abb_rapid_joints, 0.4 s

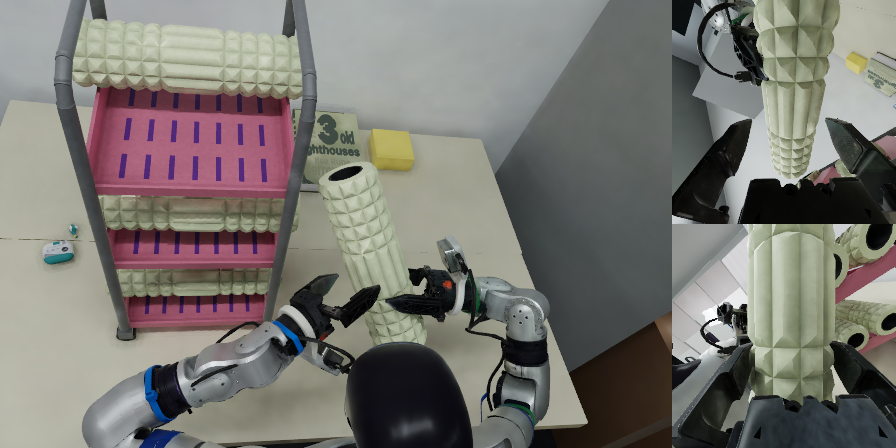R joints -44 -53 -11 -5 92 72 40, 263 -69 294, 11 99 2, 83 -8 -54, 75. L joints -53 68 -20 -50 43 -5 -34, 250 -4 333, 59 -81 -1, 61 45 -65, 81. Camera -116 196 989, 57 -23 -79, -13 -97 19
T_ROB_R: MoveAbsJ [-44.0,-52.5,-10.8,-5.3,91.8,72.0,40.2], vmax, fine, tool0;
T_ROB_R: g_MoveTo 75.1;
T_ROB_L: MoveAbsJ [-53.5,68.0,-20.2,-50.0,42.9,-4.6,-34.1], vmax, fine, tool0;
T_ROB_L: g_MoveTo 80.9;

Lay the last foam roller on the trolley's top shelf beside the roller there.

T_ROB_R: MoveAbsJ [-44.0,-52.6,-10.8,-5.2,91.8,72.0,40.2], vmax, fine, tool0;
T_ROB_R: g_MoveTo 34.2;
T_ROB_L: MoveAbsJ [-53.4,68.1,-20.4,-49.3,42.6,-4.6,-34.6], vmax, fine, tool0;
T_ROB_L: g_MoveTo 81.2;
